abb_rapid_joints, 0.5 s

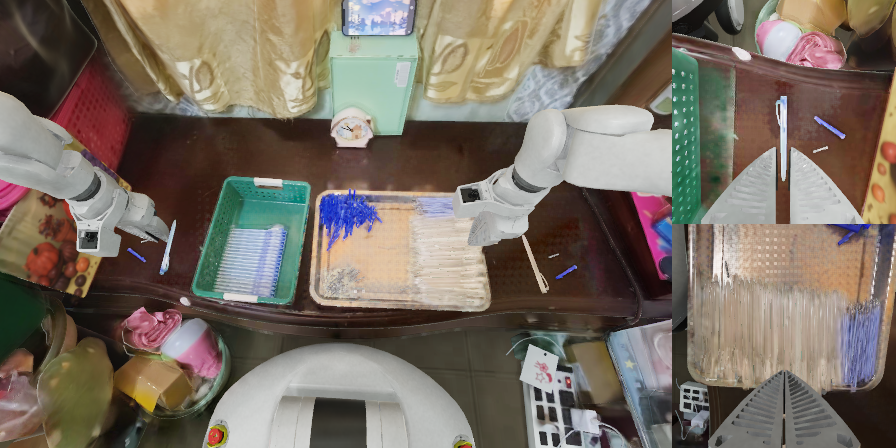R joints 51 -40 -134 -79 33 -21 54, 557 -279 53, 0 0 -100, 100 8 0, 0. L joints -57 44 150 -63 47 -50 -4, 538 436 46, 10 1 -99, -6 100 0, 15. Camera 241 -4 722, 46 5 -89, 6 -100 -2
T_ROB_R: MoveAbsJ [51.4,-39.8,-133.7,-78.9,33.0,-21.3,54.1], vmax, fine, tool0;
T_ROB_R: g_MoveTo 0.0;
T_ROB_L: MoveAbsJ [-56.9,44.5,150.3,-63.2,47.1,-50.0,-3.9], vmax, fine, tool0;
T_ROB_L: g_MoveTo 15.3;

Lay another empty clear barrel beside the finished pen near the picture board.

T_ROB_R: MoveAbsJ [52.4,-42.0,-134.5,-76.7,31.7,-17.4,56.2], vmax, fine, tool0;
T_ROB_R: g_MoveTo 26.0;
T_ROB_L: g_MoveTo 14.8;
